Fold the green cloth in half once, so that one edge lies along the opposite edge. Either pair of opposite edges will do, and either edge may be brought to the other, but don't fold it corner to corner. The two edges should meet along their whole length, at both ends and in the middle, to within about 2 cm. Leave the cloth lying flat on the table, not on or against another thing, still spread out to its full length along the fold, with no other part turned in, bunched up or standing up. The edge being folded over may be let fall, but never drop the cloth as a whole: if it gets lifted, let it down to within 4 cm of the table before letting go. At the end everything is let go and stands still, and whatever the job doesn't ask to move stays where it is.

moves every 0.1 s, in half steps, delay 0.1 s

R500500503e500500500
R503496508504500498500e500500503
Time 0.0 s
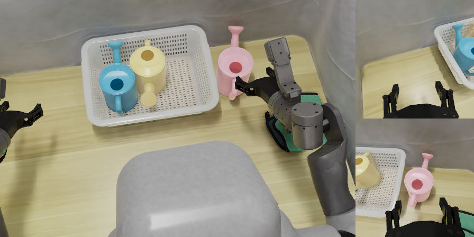C567 R543736381475560576595501531073e589725262 L405741363508560580600499491072e420725238

R508492518508500497500e500500503
R511490526511500497500e500500506
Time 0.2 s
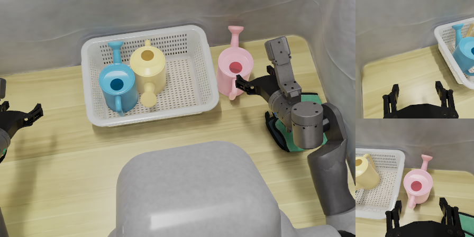C567 R543735383476558578595499531073e589725262 L405741363508560580600499491072e420725238

R515486533513498495500e500500508
R520482540517496491500e500500511
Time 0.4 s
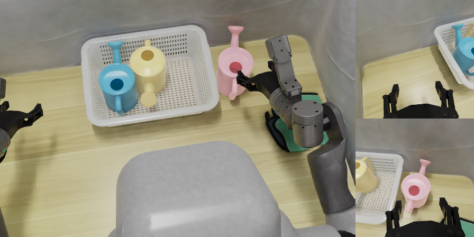C567 R544734386476555580595496532073e589725263 L405741363508560580600499491072e420725238

R522478544519496488500e499500513
R520482543519492485500e499500513
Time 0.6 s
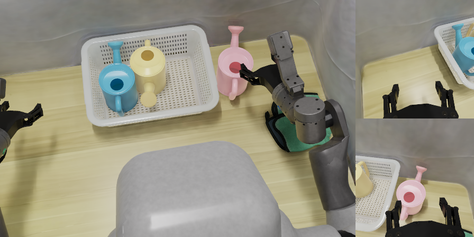C567 R547732391477550584594489533073e589725264 L405741363508560580600499491072e420725238

R517482543519490482500e499500513
R517488540519488479500e499500516
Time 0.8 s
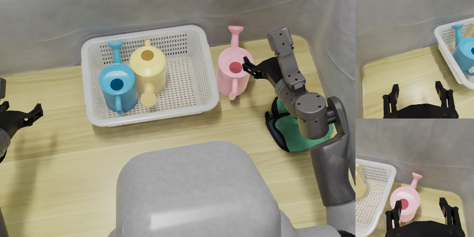C567 R548730395476545586591480535073e588725266 L405741363508560580600499491072e420725238

R514492535517482475500e499500516
R514504529514480470500e499500516
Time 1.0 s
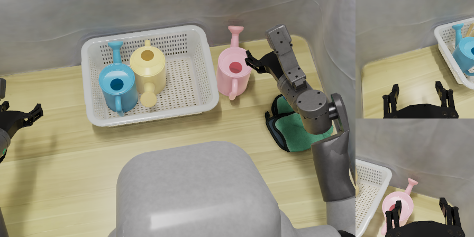C567 R549729399474541587586469540073e588725267 L405741363508560580600499491072e420725238

R514514526510480466500e499500518
R515528519504478463500e499500518
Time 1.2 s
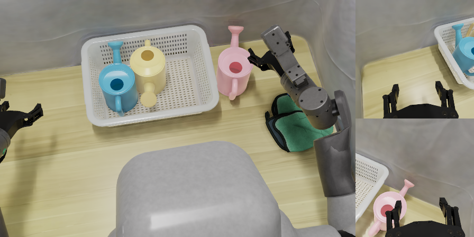C567 R551731402472542587575453547073e588725269 L405741363508560580600499491072e420725238

R518540513501476460500e499500518
R524554506496476458500e499498518
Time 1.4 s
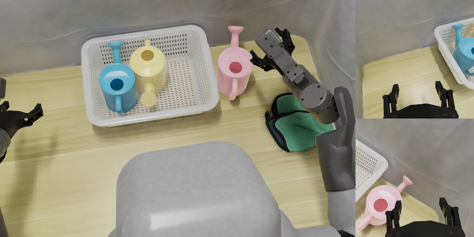C567 R552736403471547584562443553073e588725271 L405741363508560580600499491072e420725238

R532564497488476457500e499498518
R541570491484478455500e499498518
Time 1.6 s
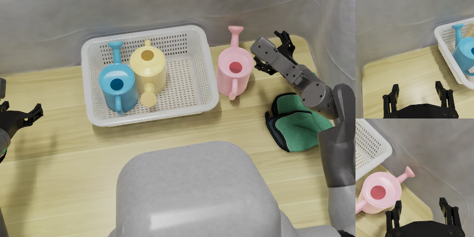C567 R555742402472553580550437559073e588725272 L405741363508560580600499491072e420725238

R552574485481480455500e499498518
R559576478478482456500e499498516
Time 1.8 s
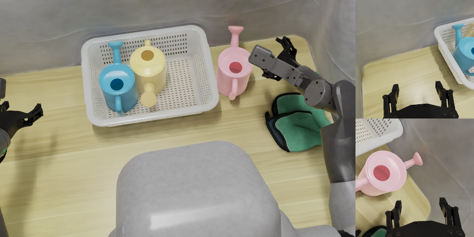C567 R560750400475563574534435567073e588725274 L405741363508560580600499491072e420725238

R567572475474486457500e499498516
R570566469473490461500e499498516
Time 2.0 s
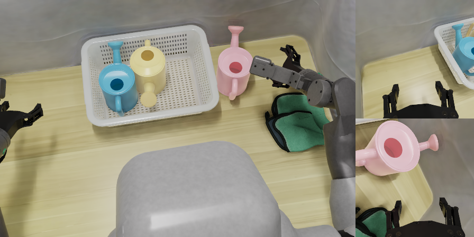C567 R567758397483574566519437575073e588724275 L405741363508560580600499491072e420725238

R571556468476492464500e500498511
R568548468478492468500e500498508
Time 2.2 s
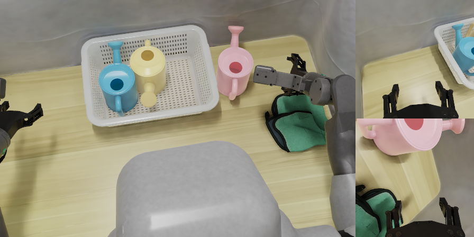C567 R574764393492581558508442581073e588724277 L405741363508560580600499491072e420725238

R561538469478494474500e499498510
R551526474482498478500e500498508
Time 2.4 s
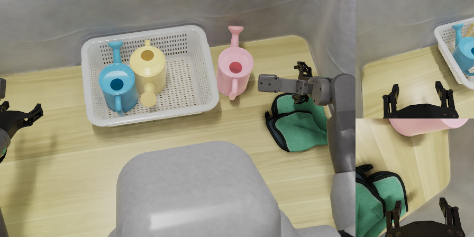C567 R581769390499586551501449586073e588724277 L405741363508560580600499491072e420725238

R539516482487500485500e500498506
R522510488493498493500e500500503
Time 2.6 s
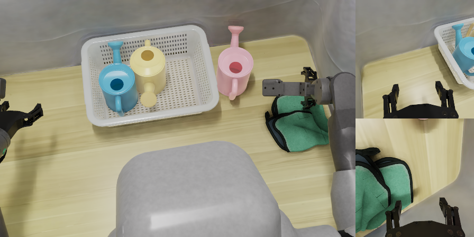C567 R585771388504589546498454589073e588724278 L405741363508560580600499491072e420725238

R508504497e500500500
hold
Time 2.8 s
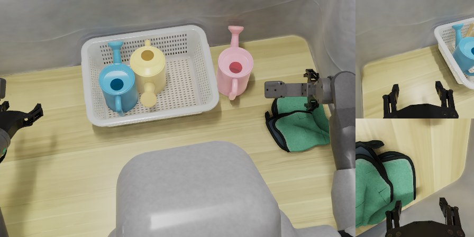C567 R586771387504589546497454589073e588724278 L405741363508560580600499491072e420725238

hold
hold
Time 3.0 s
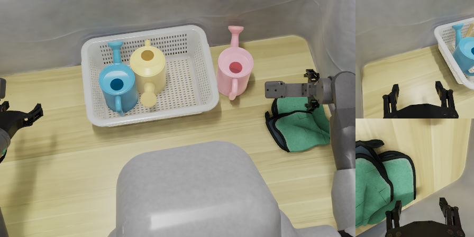C567 R586771387504589546497454589073e588724278 L405741363508560580600499491072e420725238

hold
R486520512490494499481
R475536521482490502481
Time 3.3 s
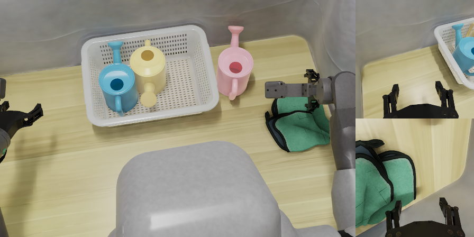C567 R585773387504590543495457590066e587724281 L405741363508560580600499491072e420725238

R480524522487492502489
R484520518487494502480
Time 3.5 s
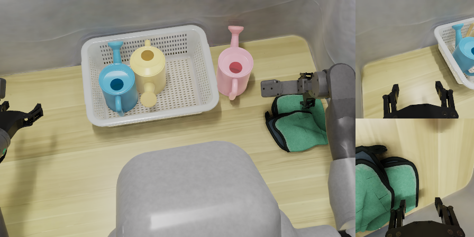C567 R583776390502592538493462592055e586723285 L405741363508560580600499491072e420725238

R482524513485492502481e515478546
R485518513489492503488e518478539
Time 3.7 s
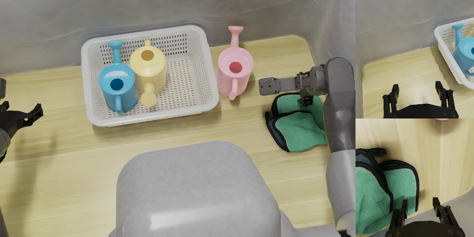C567 R580779391499595532491468594039e587721289 L405741363508560580600499491072e420725238

R499514510490492499486
R495516506489492500488
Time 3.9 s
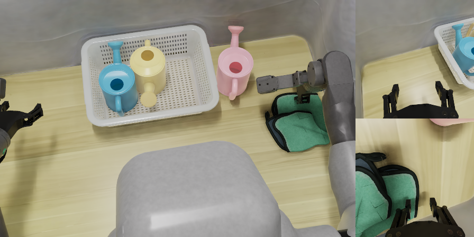C567 R581781392499596529488471595032e588719293 L405741363508560580600499491072e420725238

R495514506490494502493
R496506504493498502500e514484521
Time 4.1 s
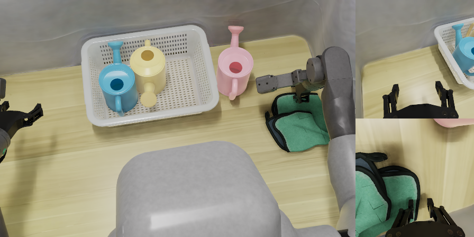C567 R580783392497597525486475596026e588718296 L405741363508560580600499491072e420725238

R494508503493496502500e516482521
R503510503492494500500
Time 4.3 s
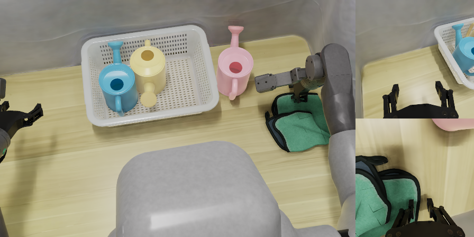C567 R580783392497597523485477596026e589716298 L405741363508560580600499491072e420725238

R500506503494496500500
R500504503499500499487
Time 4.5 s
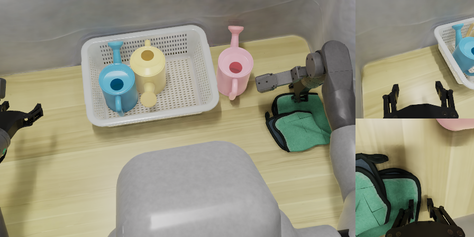C567 R580784392496598521484479596025e589716299 L405741363508560580600499491072e420725238

R499508499500500500487e517490502
R497508500500500500479e521488503
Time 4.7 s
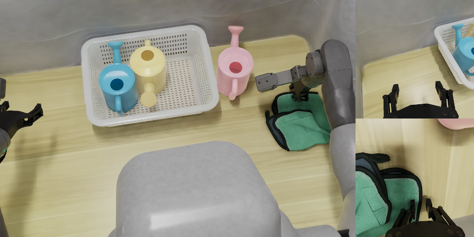C567 R579785393495598521484479596014e590715300 L405741363508560580600499491072e420725238

R507506498500500497485
R501502499500500500491
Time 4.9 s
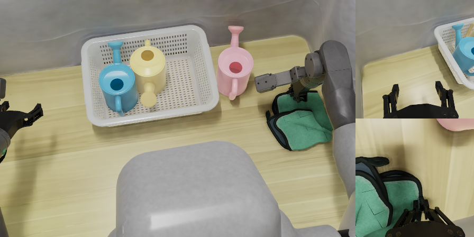C567 R579785393497598521484479596010e592714300 L405741363508560580600499491072e420725238

R501502499500500500491
R501502499499500499491
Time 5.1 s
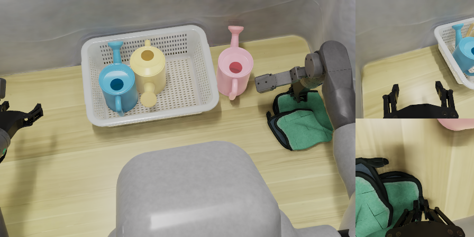C567 R580785393496598521484479596010e592714300 L405741363508560580600499491072e420725238

hold
hold
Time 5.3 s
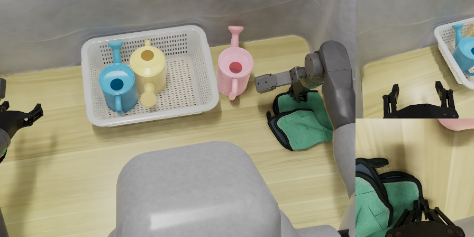C567 R580785392497598521484479596009e592714300 L405741363508560580600499491072e420725238

hold
hold
R498476496505506510491
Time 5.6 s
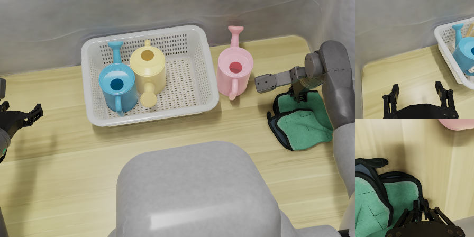C567 R579785392496598521485479596009e592714299 L405741363508560580600499491072e420725238

R495454490509514519491
R501436482519516523492
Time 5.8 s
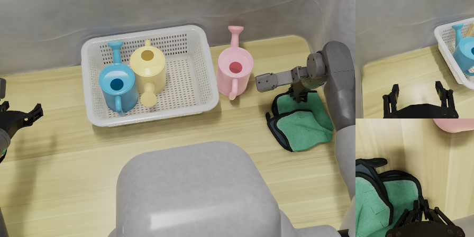C567 R579779391489596526492473596009e595715294 L405741363508560580600499491072e420725238

R499430469525512523492e562498413
R501436449529508519492e572490390
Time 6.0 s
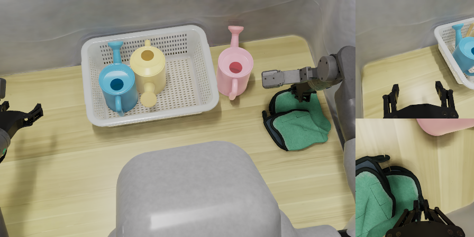C567 R578774389483593533498466594009e599715287 L405741363508560580600499491072e420725238

R505442436530506512492
R501462425527502506492
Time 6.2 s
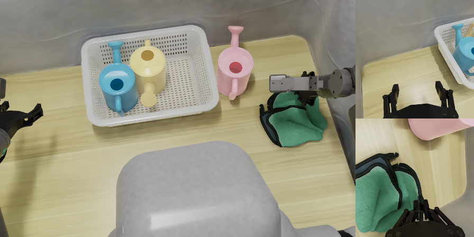C567 R578767383480587544502455589009e605714276 L405741363508560580600499491072e420725238

R501474425526498502492
R500486438517498502492e516482403
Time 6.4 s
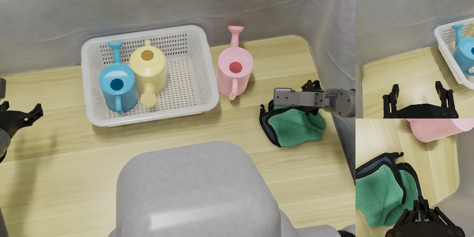C567 R578764375479581554502445584009e607713261 L405741363508560580600499491072e420725238

R500500438518496501492e508478403
R506506432524492498492
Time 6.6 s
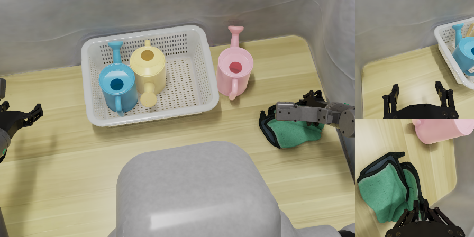C567 R578763372478578559501440580009e608712253 L405741363508560580600499491072e420725238

R504514433517494499492
R506524437517494497492
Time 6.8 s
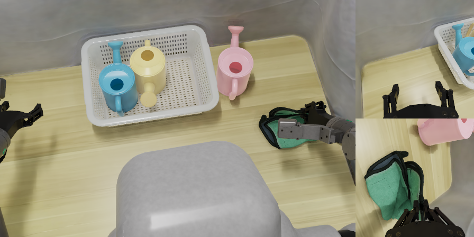C567 R579764365477574564499434575009e607709244 L405741363508560580600499491072e420725238

R505530439523492496492
R502532445515494498492
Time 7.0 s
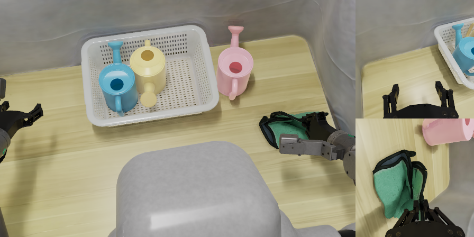C567 R579766360476567570495427568009e605707236 L405741363508560580600499491072e420725238

R504534455510496495492
R503532465511496494492
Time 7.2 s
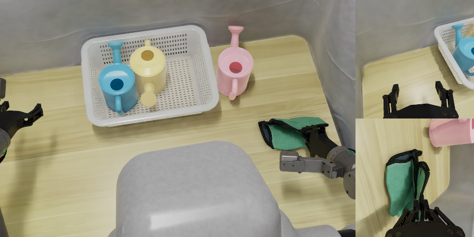C567 R580769356476565573492424565009e604705231 L405741363508560580600499491072e420725238

R500534465508496497492
R499526475506498500492
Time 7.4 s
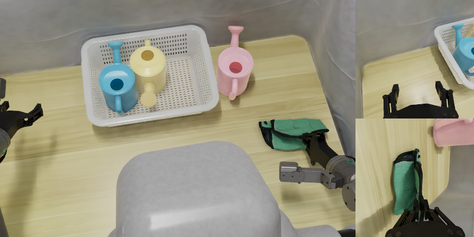C567 R580773352476562575490422561009e602703227 L405741363508560580600499491072e420725238

R499522483504500498492
R498520487503500497492
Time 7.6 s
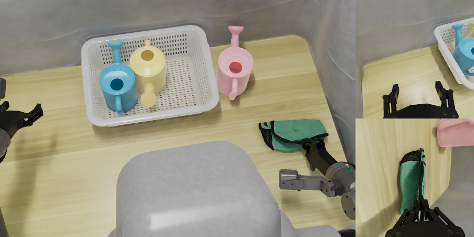C567 R580775351476561576489421560009e602703226 L405741363508560580600499491072e420725238

R500518489503500497492
R500514492
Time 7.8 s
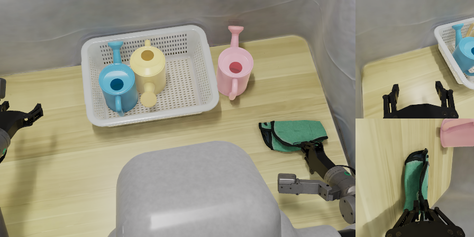C567 R580777349477561576488421559009e601703226 L405741363508560580600499491072e420725238

R500514492501500499492
R500512494503498497492
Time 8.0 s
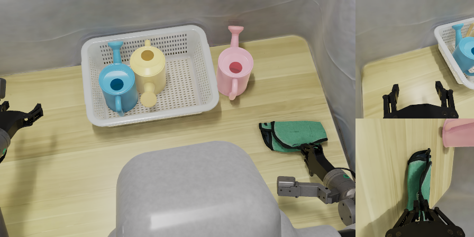C567 R580778349477560576487420559009e601703226 L405741363508560580600499491072e420725238

R500512494
R498508496501500499492
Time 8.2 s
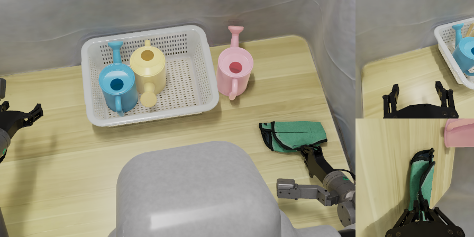C567 R580779348478560577486420558009e601703225 L405741363508560580600499491072e420725238

R497504497
hold
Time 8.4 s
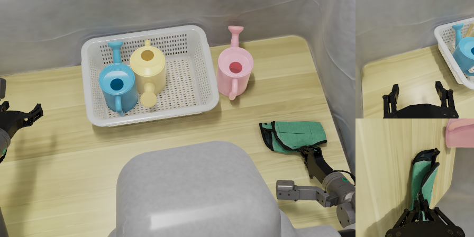C567 R580780348478560577485420558009e600703225 L405741363508560580600499491072e420725238

hold
hold
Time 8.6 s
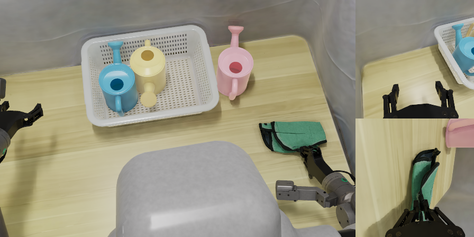C567 R580780348478560577485420558009e600703225 L405741363508560580600499491072e420725238

R500500497500500500517
R501498496500500500517
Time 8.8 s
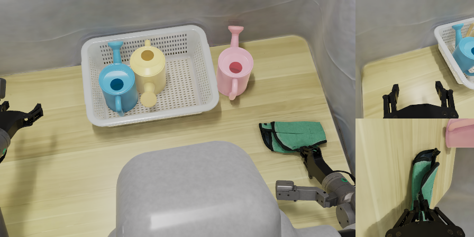C567 R580780348478560577485420558011e600703225 L405741363508560580600499491072e420725238

R502486489500500500524
R505474483500500500514
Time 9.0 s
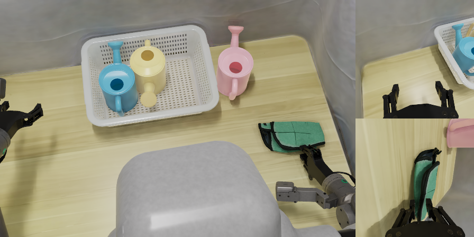C567 R580778346478560577485420558031e600701223 L405741363508560580600499491072e420725238

R508454480491500498507
R506436481484500496500
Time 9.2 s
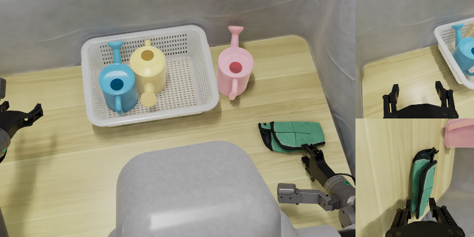C567 R581774343479565573485424563035e602698221 L405741363508560580600499491072e420725238

R504418493484498494500
R503416497481498494500
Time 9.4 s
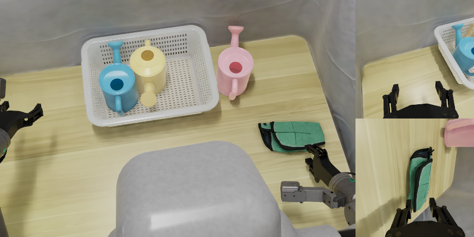C567 R581769342480569570484428567035e603696221 L405741363508560580600499491072e420725238

R502444504491498495500
R500476508
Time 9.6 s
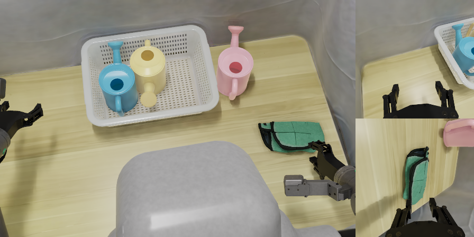C567 R581762342480572567482431570035e605694221 L405741363508560580600499491072e420725238

R501496501
R500496503
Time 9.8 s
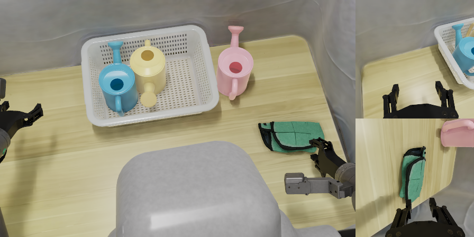C567 R581762342481572567482431570035e605694221 L405741363508560580600499491072e420725238

R500496503
R500496503
R500496503
hold
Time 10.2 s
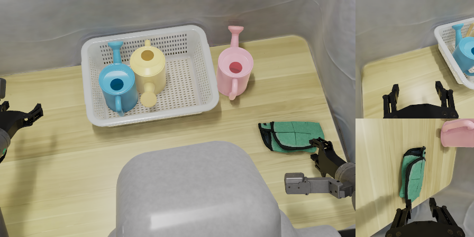C567 R581762342481572567482431570035e606694221 L405741363508560580600499491072e420725238

hold
hold
